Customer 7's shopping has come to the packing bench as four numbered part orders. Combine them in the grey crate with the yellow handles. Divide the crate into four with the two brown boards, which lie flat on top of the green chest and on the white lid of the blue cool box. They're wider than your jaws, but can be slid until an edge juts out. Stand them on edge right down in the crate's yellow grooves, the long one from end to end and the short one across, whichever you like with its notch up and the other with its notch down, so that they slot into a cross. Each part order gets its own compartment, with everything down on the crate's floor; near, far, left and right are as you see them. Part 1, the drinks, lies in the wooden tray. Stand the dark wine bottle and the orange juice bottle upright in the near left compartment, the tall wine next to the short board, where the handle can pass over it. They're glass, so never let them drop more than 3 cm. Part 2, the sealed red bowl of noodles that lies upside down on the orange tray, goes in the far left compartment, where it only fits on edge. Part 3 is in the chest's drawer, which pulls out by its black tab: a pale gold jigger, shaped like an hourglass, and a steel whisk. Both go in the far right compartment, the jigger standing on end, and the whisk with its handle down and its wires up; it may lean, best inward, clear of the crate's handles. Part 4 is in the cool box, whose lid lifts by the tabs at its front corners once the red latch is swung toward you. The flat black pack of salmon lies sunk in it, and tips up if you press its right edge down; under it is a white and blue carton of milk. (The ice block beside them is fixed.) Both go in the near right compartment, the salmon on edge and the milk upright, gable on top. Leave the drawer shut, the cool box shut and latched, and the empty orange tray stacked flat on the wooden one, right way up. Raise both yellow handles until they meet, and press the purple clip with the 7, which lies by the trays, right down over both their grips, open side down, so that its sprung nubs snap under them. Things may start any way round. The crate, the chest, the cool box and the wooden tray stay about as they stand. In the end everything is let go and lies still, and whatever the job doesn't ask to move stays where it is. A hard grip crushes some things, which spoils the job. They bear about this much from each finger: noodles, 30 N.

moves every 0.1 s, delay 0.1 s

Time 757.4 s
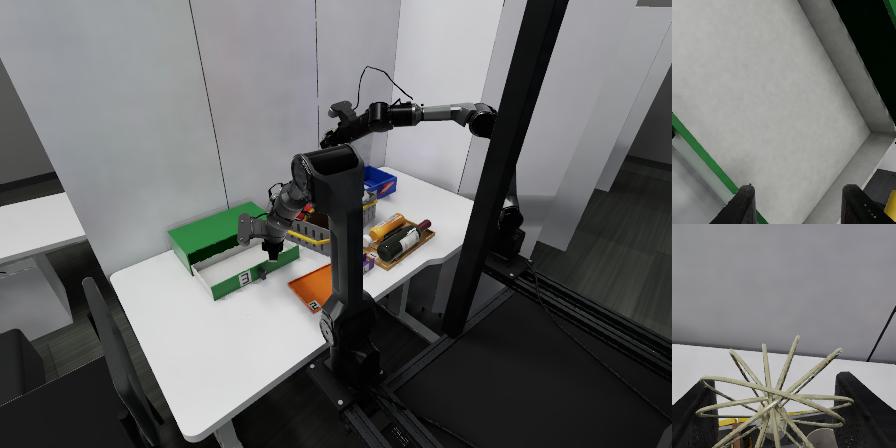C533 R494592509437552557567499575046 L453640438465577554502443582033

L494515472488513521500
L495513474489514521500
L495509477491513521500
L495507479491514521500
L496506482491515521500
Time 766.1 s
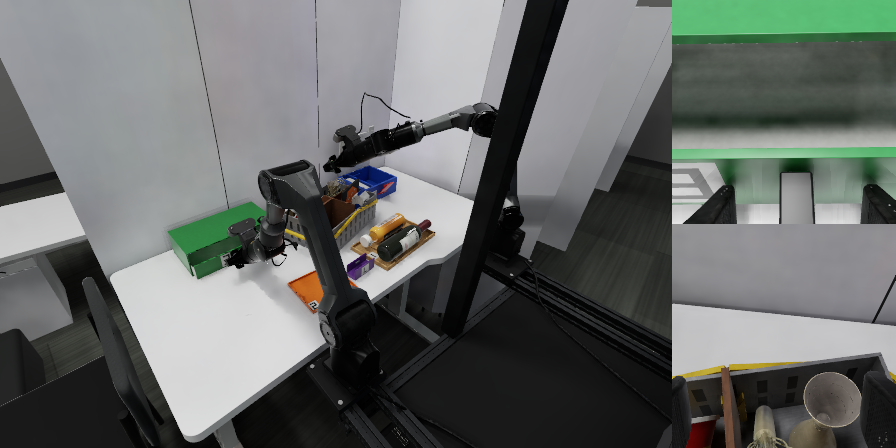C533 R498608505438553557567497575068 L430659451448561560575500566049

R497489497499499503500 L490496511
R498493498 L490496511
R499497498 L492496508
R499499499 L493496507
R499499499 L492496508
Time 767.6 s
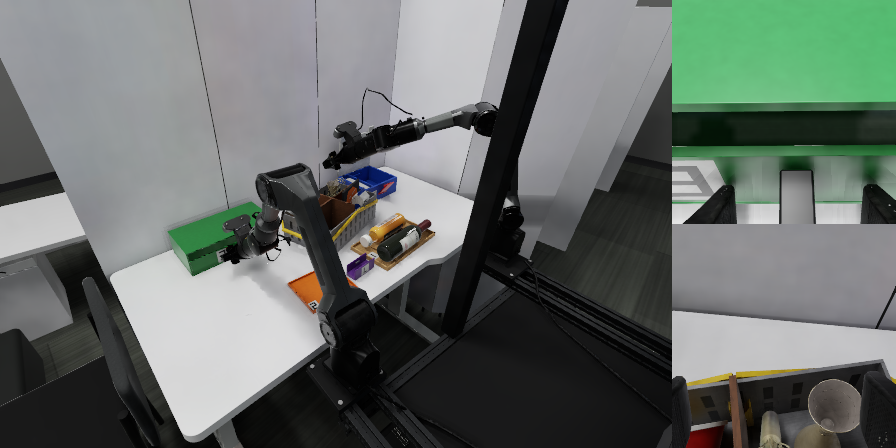C533 R498605505437553557566499575068 L426659455448562559575500566049

L497495503
L497495503
L497495503
L498495502
L498496502
L498496502
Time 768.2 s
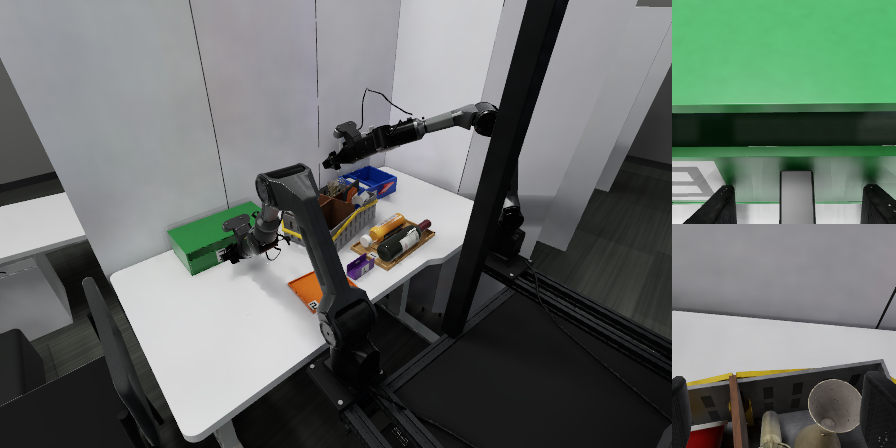C533 R498605505437553557566499575068 L425659456448562559575500566049

L498496501
R504502496503498496500 L507487494
R509503492505495491500 L516477486500501500500
R512504490506494488500 L522472481
R515508490506494486500 L528474480498503499500
R517510491506495485500 L531478481497504498500
R519511491507495484500 L533478484497505497500
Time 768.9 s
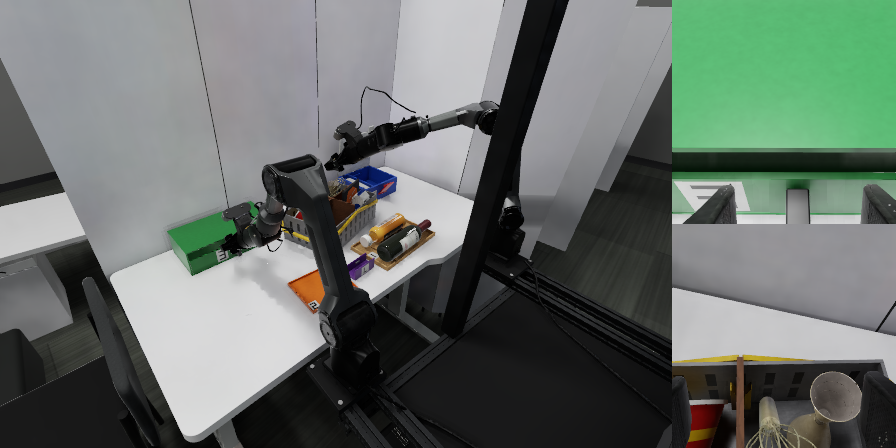C533 R500605501436555554558488580068 L428645453445556562575500566049

R519511491507494484500 L535478485497506497500
R519511491506494484500 L536479484496506497500
R519511491505494484500 L537481484496506496500
R520512490505493484500 L538483482496506497500
R520513489505493483500 L538484480496506497500
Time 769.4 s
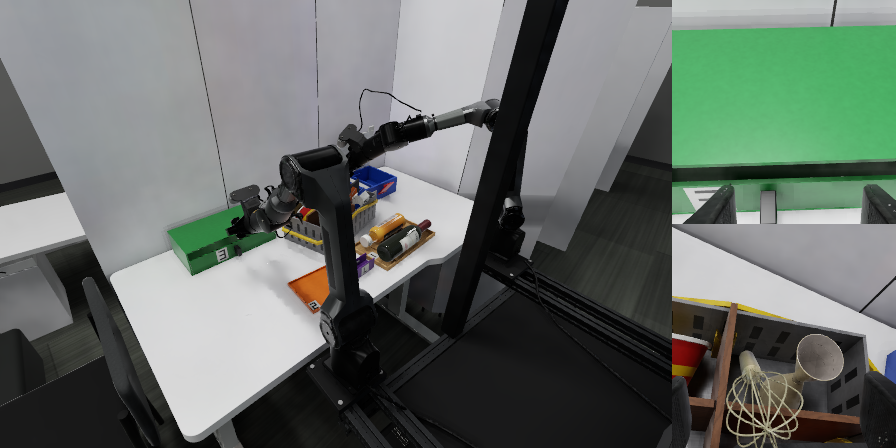C533 R505607496442562553546471584068 L437629450447553567578498563049

R520513490505493484500 L536487480496506497500
R520514489505492484500 L537489478496507497500
R521515489504492484500 L538489476496507498500
R519514490504493485500 L536493477495506498500
R519515489503492484500 L536495475495506498500
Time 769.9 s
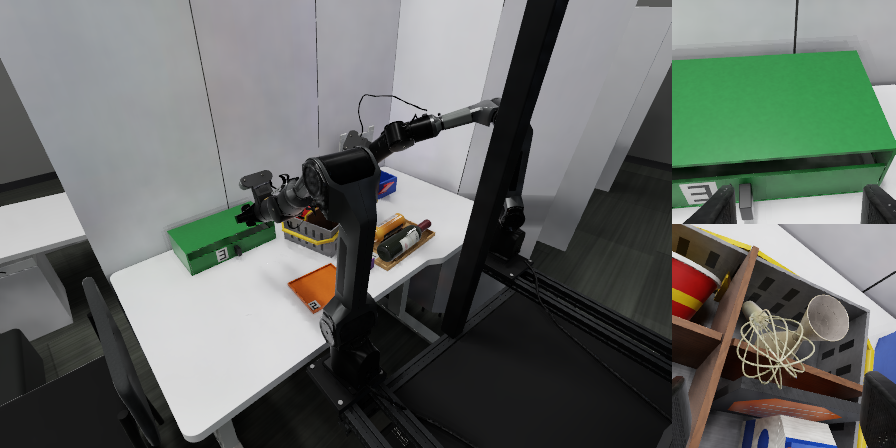C533 R511609491447569550528458586068 L448615444451549572582498558049

R520517488503491483500 L537496473496506498500
R519516490503492485500 L533500474496505497500
R520518489503491484500 L533498474497505498500
R521519488502491483500 L533497473498505499500
R519517490502492485500 L529500476497505500500
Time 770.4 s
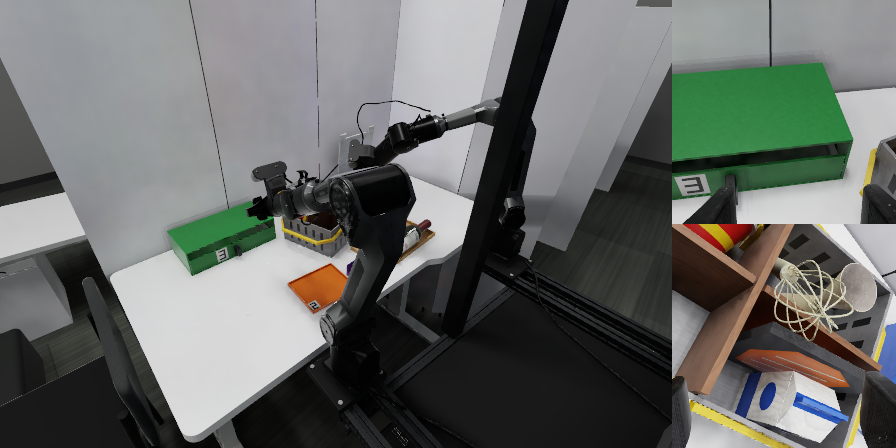C533 R517614486454576546507451587068 L458605436453545576585497553049

R520518489502491484500 L530507472495505499500
R521519488501490483500 L533513467493506498500
R519517490501492485500 L530517470492505497500
R522519489501490484500 L530518469493505498500
R524520486501489483500 L531516466495506499500
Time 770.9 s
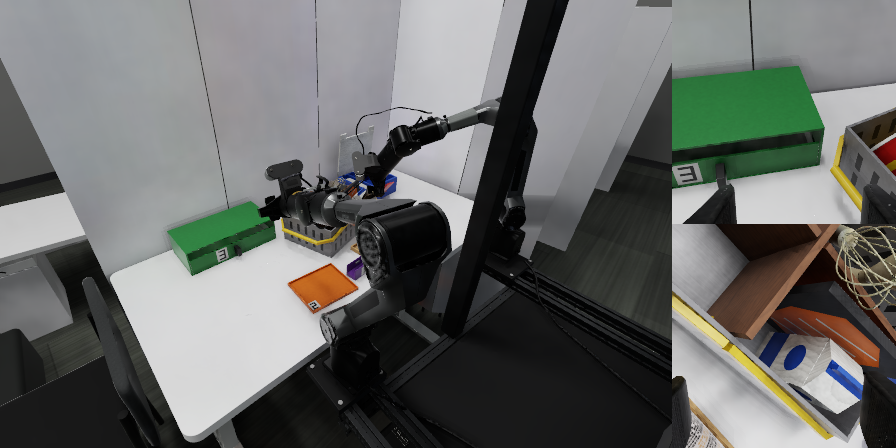C533 R522619481462582542485450585068 L468599427456542580587498549049

R520517490501492486500 L524517473495505498500
R522517489500490485500 L524520472495505498500
R524517488500489484500 L526521471495505498500
R521515490500491486500 L522522475495504498500
R521514490500491486500 L521525477494504498500
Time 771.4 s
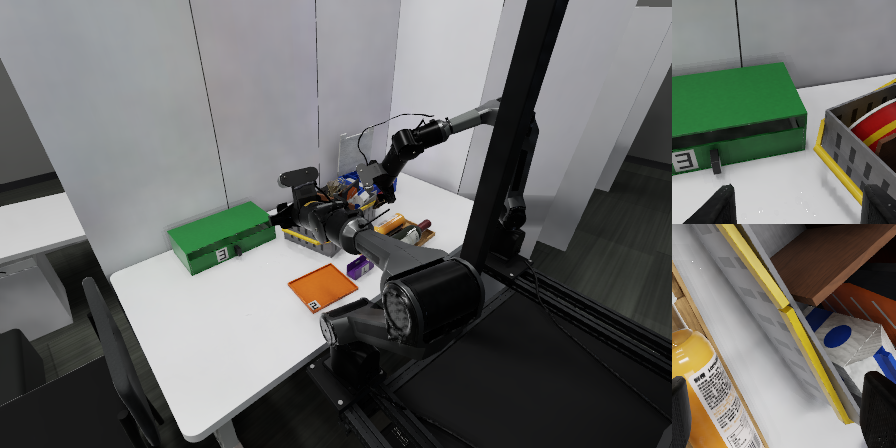C533 R529623475470588537463454581068 L477598417459538583589499545049

R520513490500492487500 L519525479494504498500
R521513491499492487500 L518527479494504498500
R518512493499494489500 L515527483494503498500
R517510494499495490500 L510525488493503498500
R516510494500495491500 L507523493493502498500
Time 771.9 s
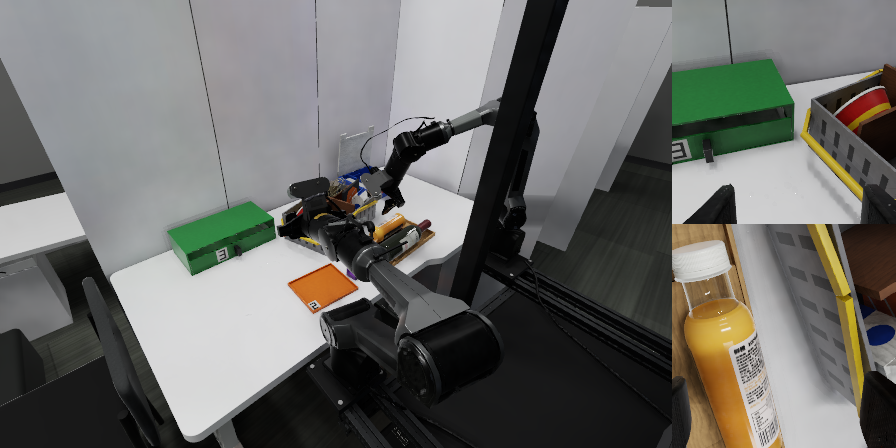C533 R533626471477592533448460575068 L482599410461535585591498542049

R516509494500495492500 L505521495493502498500
R515509495500495492500 L505521496493502498500
R515508495499496492500 L505521496493502498500
R515509496499496492500 L505521496493502497500
R514508496500497492500 L504517496495501498500
